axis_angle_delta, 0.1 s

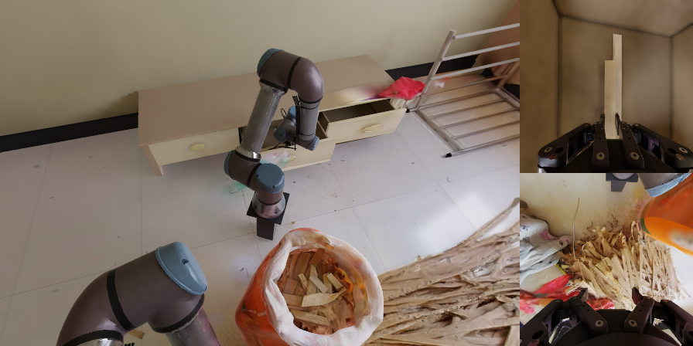R 381 -444 731, 49 1 -87, -3 100 -1, 88. L -34 898 177, -11 17 -98, -53 82 20, 23. Camera 139 -183 1349, -18 56 -81, 95 30 0

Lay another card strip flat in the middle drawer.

right gripper: 8.8
left position: -1.7 -1.0 -2.8; rotation: 0.22 0.97 -0.02 0.4; gripper: 0.0
